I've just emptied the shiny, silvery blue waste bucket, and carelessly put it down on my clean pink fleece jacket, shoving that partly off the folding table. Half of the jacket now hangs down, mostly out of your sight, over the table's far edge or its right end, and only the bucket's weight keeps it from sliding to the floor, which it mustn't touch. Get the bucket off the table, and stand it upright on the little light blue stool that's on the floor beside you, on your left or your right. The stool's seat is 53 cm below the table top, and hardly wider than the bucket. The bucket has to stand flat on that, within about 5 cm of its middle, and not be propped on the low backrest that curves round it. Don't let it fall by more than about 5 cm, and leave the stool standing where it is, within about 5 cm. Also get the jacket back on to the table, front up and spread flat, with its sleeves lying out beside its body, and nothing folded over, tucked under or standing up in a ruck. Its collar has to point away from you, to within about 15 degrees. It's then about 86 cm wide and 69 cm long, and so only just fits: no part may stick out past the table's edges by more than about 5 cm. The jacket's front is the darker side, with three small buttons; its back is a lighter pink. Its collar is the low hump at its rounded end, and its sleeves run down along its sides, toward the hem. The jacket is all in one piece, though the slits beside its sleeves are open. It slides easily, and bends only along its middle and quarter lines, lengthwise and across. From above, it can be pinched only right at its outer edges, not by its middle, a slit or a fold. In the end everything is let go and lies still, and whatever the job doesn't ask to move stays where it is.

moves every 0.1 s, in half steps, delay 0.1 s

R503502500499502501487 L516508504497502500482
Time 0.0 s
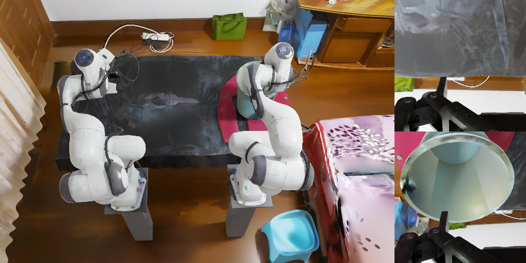C558 R580802519496588547400497497089e574758369 L401802510499587549400502494088e420760360

R504504501497504503487 L530516509496502499482
R507506501496506504487 L556528517493504499483
R513506501495510506500 L579538524491504497500
R513504501495512506500 L579536527491504497500
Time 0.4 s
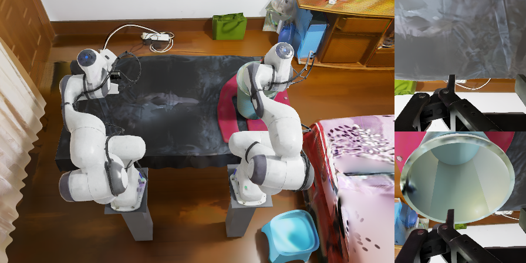C558 R581803519495589546400496498075e574757369 L404804510500588547400502496070e420759361

R516504501495514506500 L583538531490504496500
R517502502493514507500 L586540534490504496500
R520502502492516506500 L590542535490504496500
R516500501493512507500 L572532529493504496500
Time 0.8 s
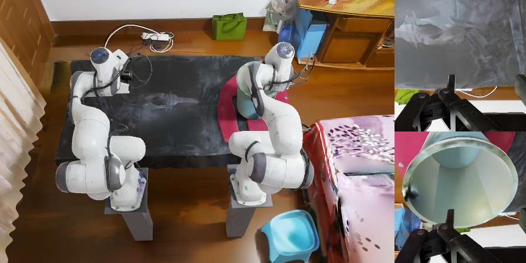C558 R582805519496590544400494503075e573756371 L417811513501591542400502499070e418754366

R517500502492514506500 L573532530491504495500
R517500502490516507500 L576530530491504495500
R518500501489518509500 L587532532491504495500
R516498501492514509500 L573524530493502496500
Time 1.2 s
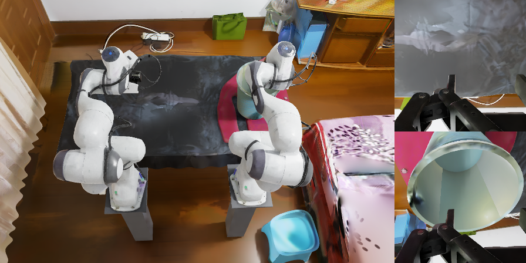C558 R584806519496591542401492509075e572754373 L427816516503592538400503501070e416748372

R516498501492514509500 L576526533491502495500
R516500501490516510500 L580528534491504495500
R516500501489518512500 L589532537490504493500
R513498501490514510500 L573526530491502495500
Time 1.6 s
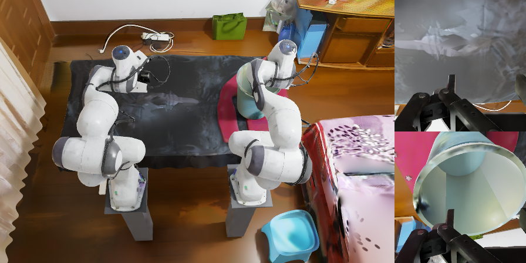C558 R586808519496592539402490515075e571752375 L436821519505594534400504504070e416743380

R514498502490514510500 L577528531491502495500
R514500502490516510500 L582530533491504495500
R516500504490518510500 L593534535490504493500
R511498502492516509500 L576526530491502495500
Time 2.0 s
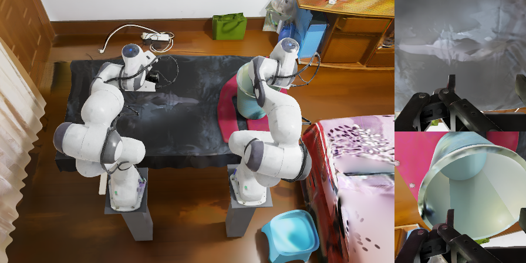C558 R588809519496593536403488520075e571750377 L446826522507595530400505506070e417738389

R514498502492516509500 L579530533491502495500
R514500502492516509500 L583532534490504493500
R516500501489518509500 L593536535490504493500
R513498501492514509500 L577528529491502495500
